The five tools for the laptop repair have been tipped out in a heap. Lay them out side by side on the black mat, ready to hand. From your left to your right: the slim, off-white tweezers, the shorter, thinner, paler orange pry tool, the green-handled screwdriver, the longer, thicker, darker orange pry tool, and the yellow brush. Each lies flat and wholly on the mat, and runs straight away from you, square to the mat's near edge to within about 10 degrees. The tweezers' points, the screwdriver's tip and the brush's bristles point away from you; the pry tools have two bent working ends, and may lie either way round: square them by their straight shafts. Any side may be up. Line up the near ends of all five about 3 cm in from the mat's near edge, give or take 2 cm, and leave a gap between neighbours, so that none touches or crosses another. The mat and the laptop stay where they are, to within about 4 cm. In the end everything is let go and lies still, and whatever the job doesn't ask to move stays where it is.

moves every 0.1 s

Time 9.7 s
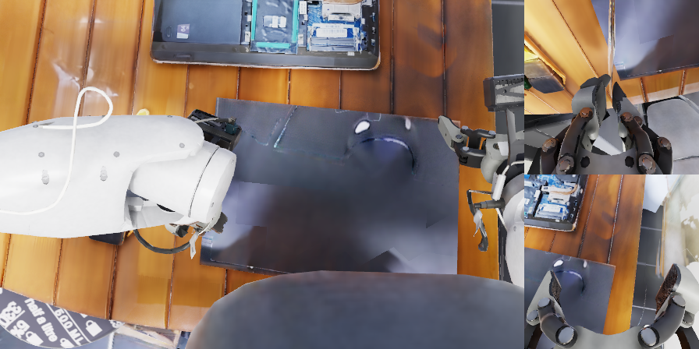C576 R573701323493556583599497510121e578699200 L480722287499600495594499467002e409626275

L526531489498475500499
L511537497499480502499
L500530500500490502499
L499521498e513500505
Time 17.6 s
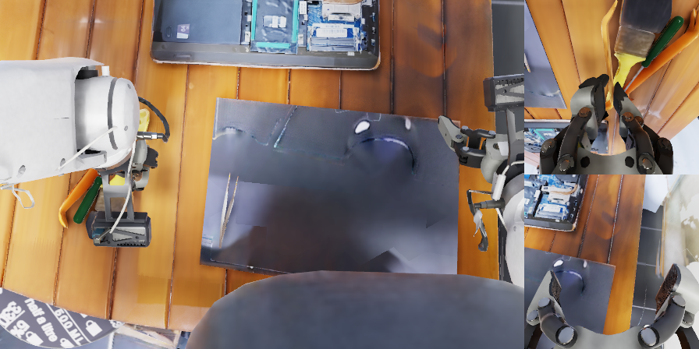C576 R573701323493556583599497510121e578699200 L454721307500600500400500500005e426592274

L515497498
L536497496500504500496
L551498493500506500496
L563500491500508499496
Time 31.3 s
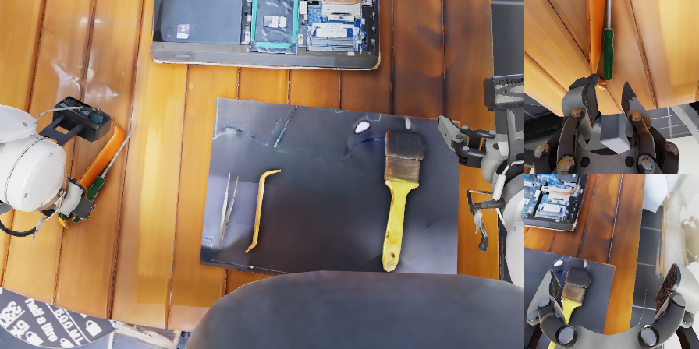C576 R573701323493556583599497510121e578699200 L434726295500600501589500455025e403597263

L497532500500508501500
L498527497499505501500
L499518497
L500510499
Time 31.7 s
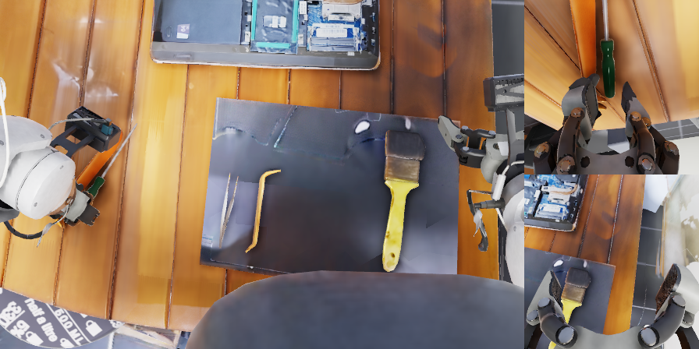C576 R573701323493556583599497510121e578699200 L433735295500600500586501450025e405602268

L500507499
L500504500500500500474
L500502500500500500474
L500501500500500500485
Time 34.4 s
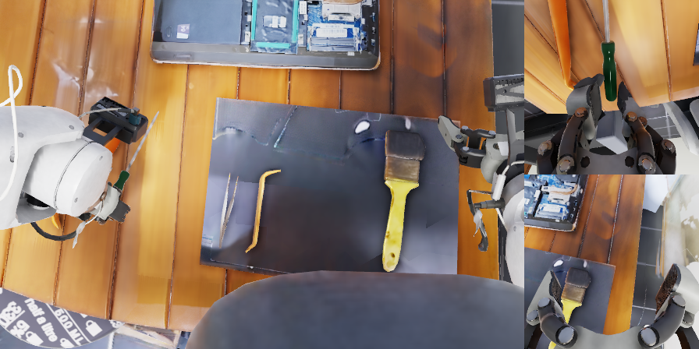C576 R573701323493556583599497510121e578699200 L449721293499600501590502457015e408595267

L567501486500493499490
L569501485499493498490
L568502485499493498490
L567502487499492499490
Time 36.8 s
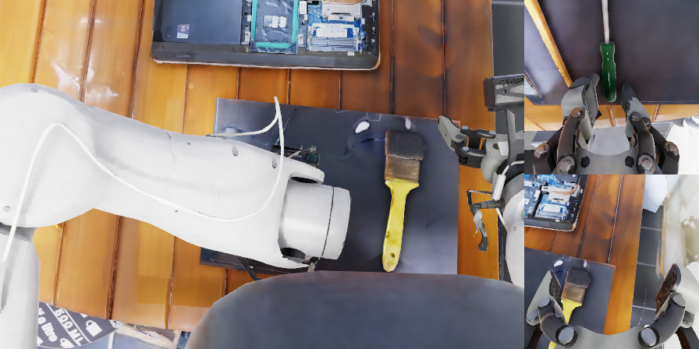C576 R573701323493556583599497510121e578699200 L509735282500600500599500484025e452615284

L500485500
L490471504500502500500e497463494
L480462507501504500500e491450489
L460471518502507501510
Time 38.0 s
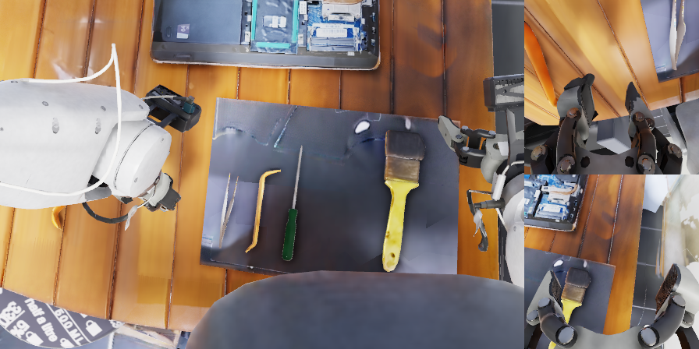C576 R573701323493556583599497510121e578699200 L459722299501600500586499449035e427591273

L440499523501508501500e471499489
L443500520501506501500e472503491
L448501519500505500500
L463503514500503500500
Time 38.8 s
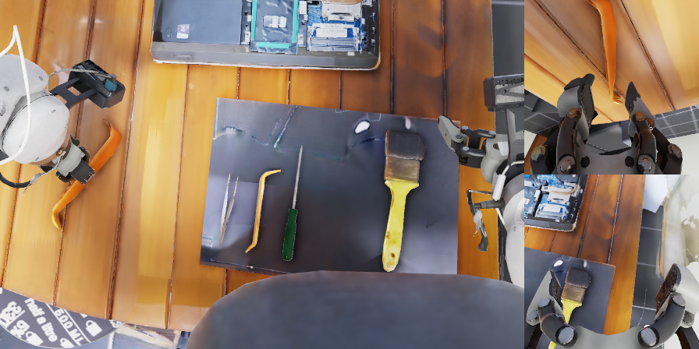C576 R573701323493556583599497510121e578699200 L434723308500600500580500440035e416593270

hold
L500507500
L499514500
L499525500
L500532500
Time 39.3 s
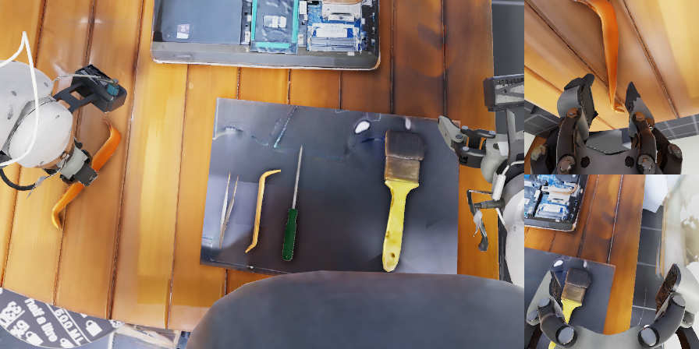C576 R573701323493556583599497510121e578699200 L434730309500600501580500440035e417597273

L500526498
L500517498
L501509501
L501507501
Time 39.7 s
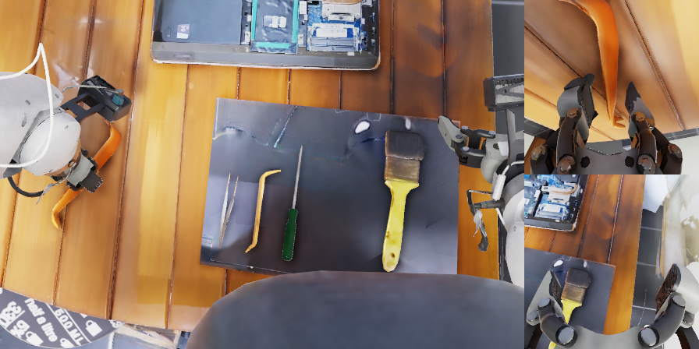C576 R573701323493556583599497510121e578699200 L434736308500600500580500440035e418602275

L500503501500500500464
L500501500500500500464
L500500500500500500477
L500500500500500500486
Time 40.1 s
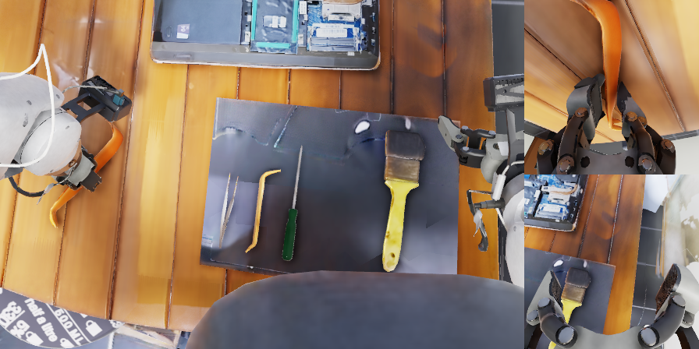C576 R573701323493556583599497510121e578699200 L434737308500600500580500440014e418602275

L500500500500500500487
L500500500500500500487
L500493500
L500486500
L501474501
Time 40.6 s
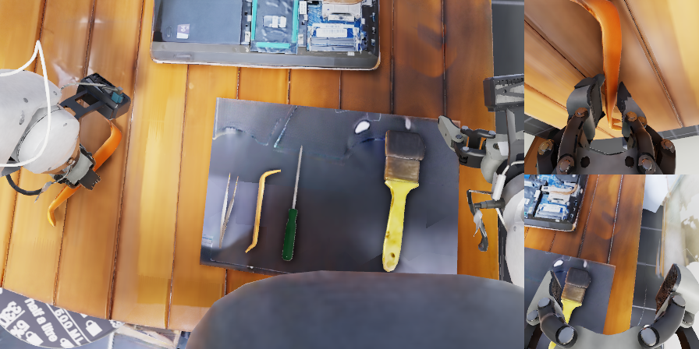C576 R573701323493556583599497510121e578699200 L434734308500600500580500440014e418601275

L500466500
L501470501e490480486
L500478501e491487489
L501489501
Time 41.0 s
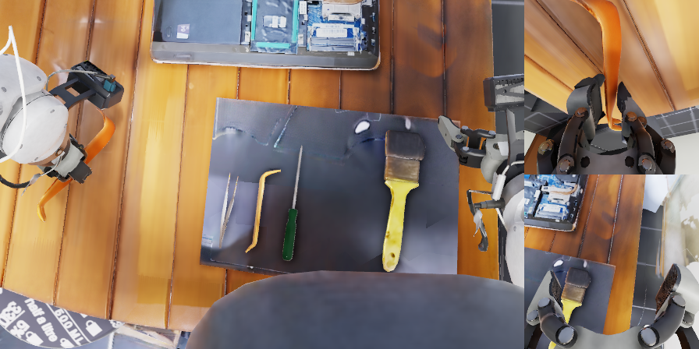C576 R573701323493556583599497510121e578699200 L434723308500600500580500440014e415593270

L501495501
hold
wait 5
L508499499
L515497498500498500490
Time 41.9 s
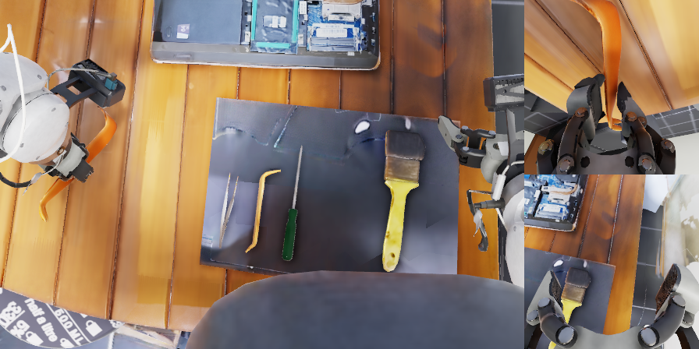C576 R573701323493556583599497510121e578699200 L436722308500600500581500441014e416592270

L535497496500496500490
L549498494500495500490
L561500490500494499490
L563501489499492500490
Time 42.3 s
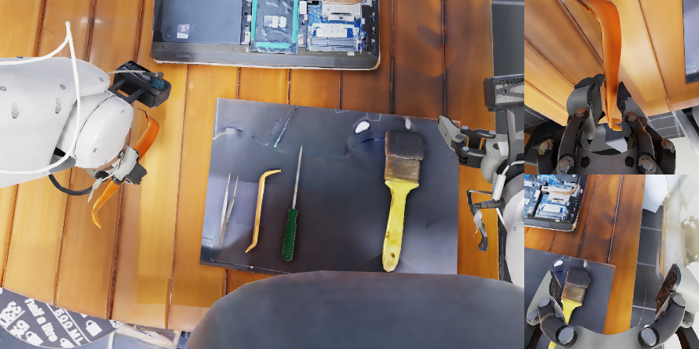C576 R573701323493556583599497510121e578699200 L452721306500600501586501448014e421592273

L565501489499492499490
L565501490500492499490e524514513
L564501492500491500490e525517513
L566501491500490499490
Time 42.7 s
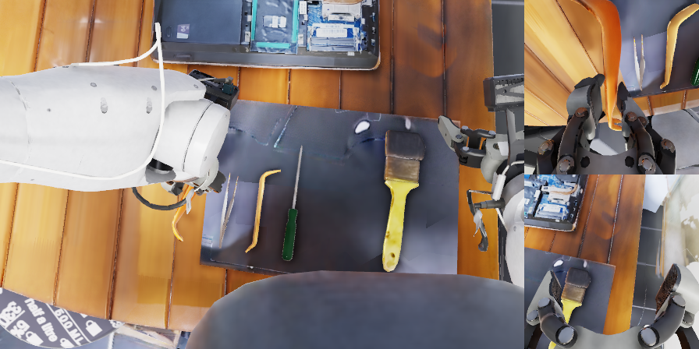C576 R573701323493556583599497510121e578699200 L480721302499600500593501463014e434598278

L566501491500490499490
L565501490500490499490
L565501491500491499490
L565501490500491499490
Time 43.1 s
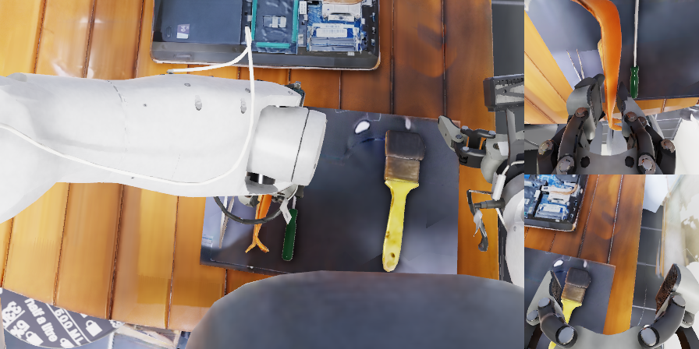C576 R573701323493556583599497510121e578699200 L505721299500600500598500478014e448605282

L565505491500492499490
L565508490499492499490e553519496
L549522492500494500490e548522494
L532534496501496501490
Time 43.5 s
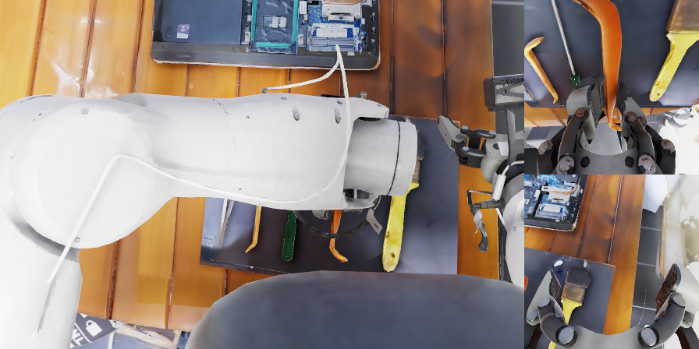C576 R573701323493556583599497510121e578699200 L526724296501600500599499487013e464612281

L512532497500497501490
L504522498
L500513500
L500509499e508501497
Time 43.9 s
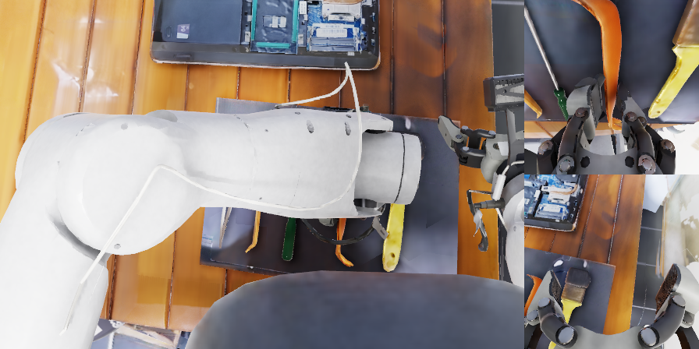C576 R573701323493556583599497510121e578699200 L529734295501600500600499490013e469620280

L501505500500500500514e508498497
L500501502501500501514
L500499502500500500512
hold
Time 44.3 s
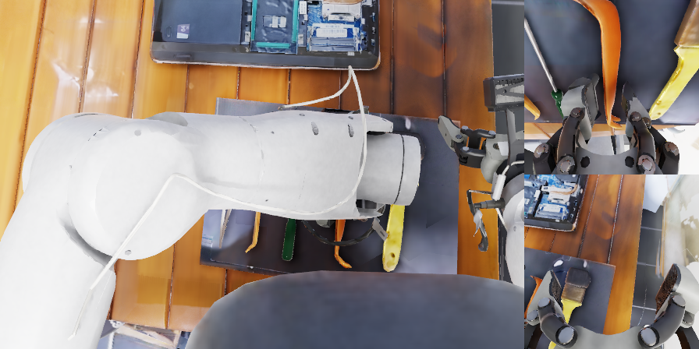C576 R573701323493556583599497510121e578699200 L529735295500600499599499490026e471619280

hold
hold
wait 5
L500492500
L500484500
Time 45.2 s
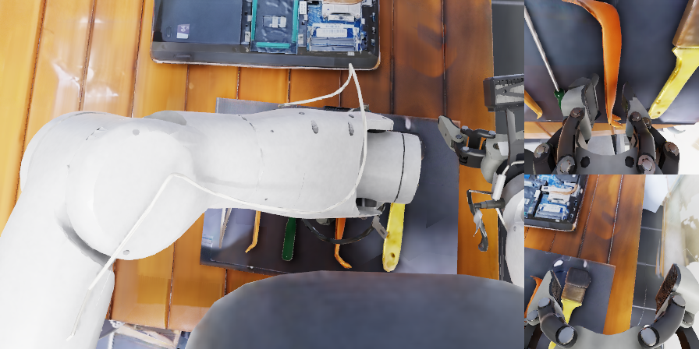C576 R573701323493556583599497510121e578699200 L529733296500600500599500490026e470617280

L496466500501502500500
L490453500502503500500
L473454505503504499500
L456463507503506499500e468450493
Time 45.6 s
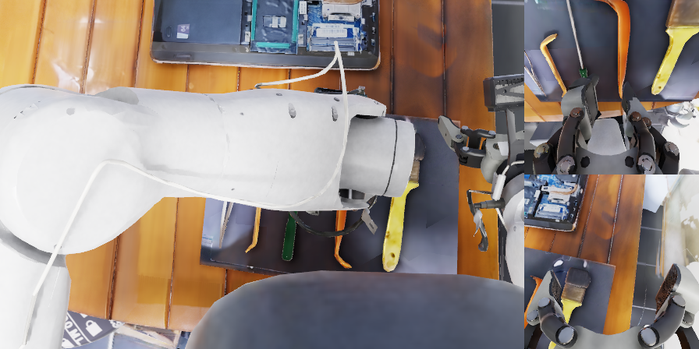C576 R573701323493556583599497510121e578699200 L524719297501600503599499486026e463605280

L443478509503506500500e464458492
L437489511504506501500
L435496510503506500500
L436497509503506500500
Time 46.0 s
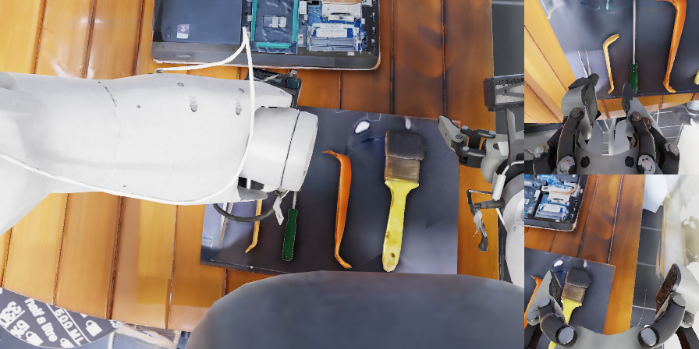C576 R573701323493556583599497510121e578699200 L498713302503600509597500475026e446591276

L436497509503506500500
L437497508503506499500
L436497508503506499500
L436497508503505499500
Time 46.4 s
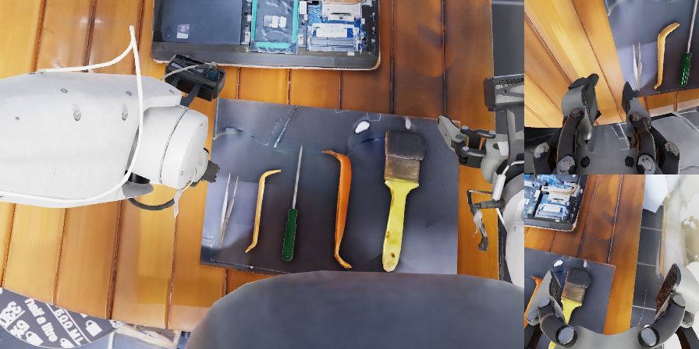C576 R573701323493556583599497510121e578699200 L473711306506599514593500464026e430585271

L439497508503504499500e458495482
L442498508502503500500e461497482
L459499504
L474499503500500500500
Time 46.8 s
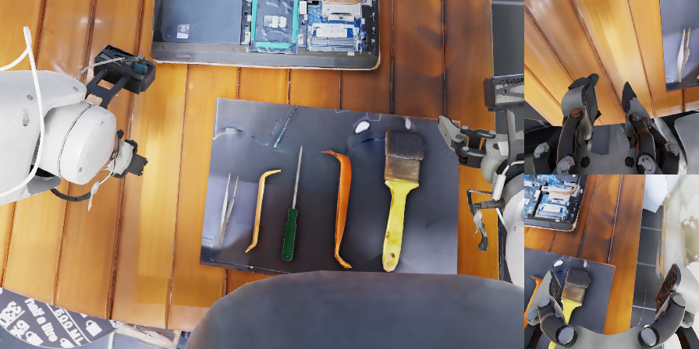C576 R573701323493556583599497510121e578699200 L453711309506599516592500460026e417584265

L489499502
L496499500
hold
hold
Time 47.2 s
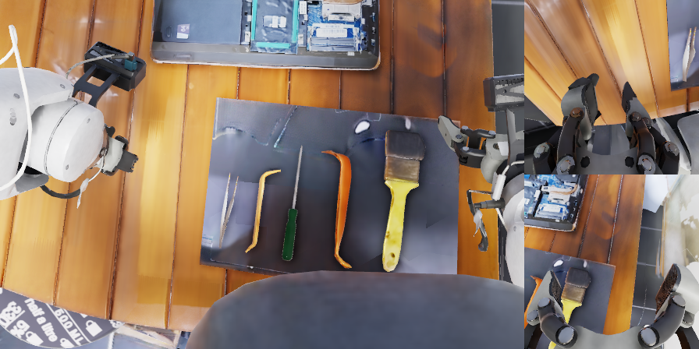C576 R573701323493556583599497510121e578699200 L451710310506598516592501461026e416584264

hold
hold
hold
hold
hold
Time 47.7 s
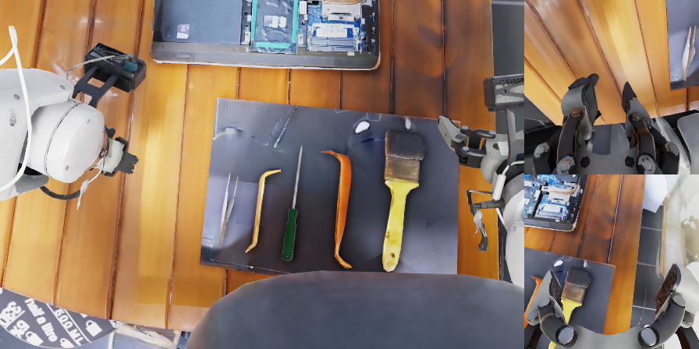C576 R573701323493556583599497510121e578699200 L451710309507599516592500460026e416584264

hold
hold
hold
hold
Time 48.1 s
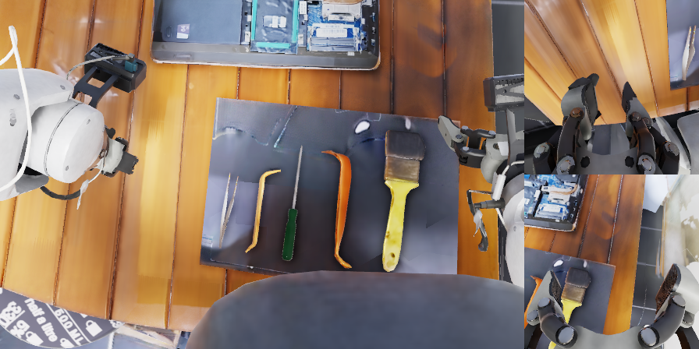C576 R573701323493556583599497510121e578699200 L451710309507599516592500460026e416584264

hold
hold
hold
hold
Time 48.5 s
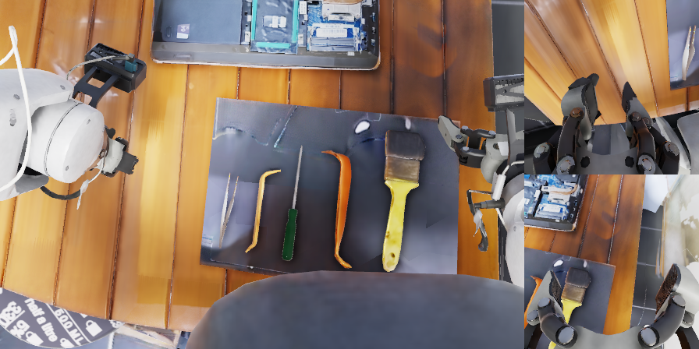C576 R573701323493556583599497510121e578699200 L451710309507599516592500460026e416584264

hold
hold
hold
hold
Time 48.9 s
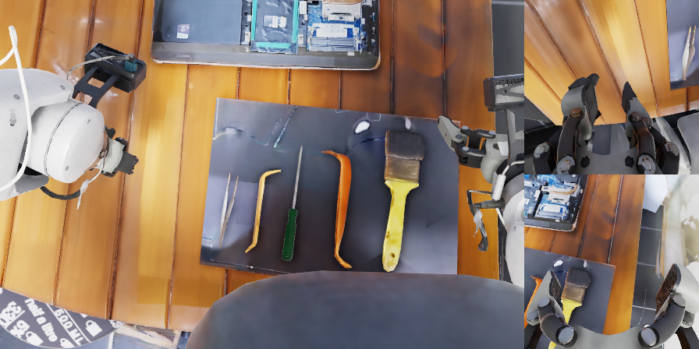C576 R573701323493556583599497510121e578699200 L451710309507599516592500460026e416584264

done
